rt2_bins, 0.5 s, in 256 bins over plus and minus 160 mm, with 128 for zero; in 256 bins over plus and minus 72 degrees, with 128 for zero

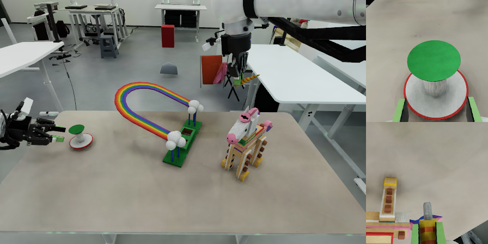R 587 -218 270, -1 -20 -98, 83 -54 10, 19. L 502 458 67, 30 -84 -46, -94 -33 0, 56. Camera -69 1 584, 79 -2 -61, -1 -100 2

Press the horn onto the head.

0 47 151 164 83 134 103 254 128 128 128 128 128 128 83
